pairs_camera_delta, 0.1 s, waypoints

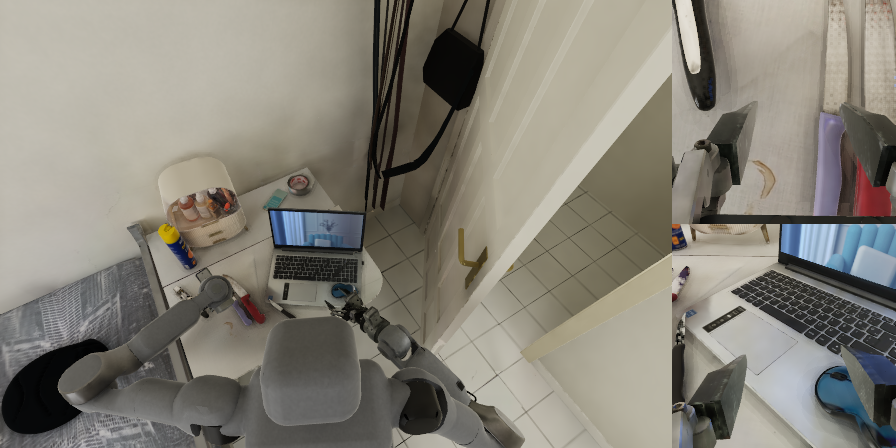R -10 255 1294, -62 -32 71, 72 -60 36, 66. L -415 281 1327, -24 29 93, 76 -55 36, 55. Camera 1335, 0 -53 -85

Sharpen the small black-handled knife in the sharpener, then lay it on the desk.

R: position x=-45 y=+17 z=+6 rotation rx=-0.8 ry=-1.6 rz=-4.1 grip=-7 | L: position x=-41 y=-6 z=-4 rotation rx=+5.0 ry=-6.6 rz=-1.0 grip=+2
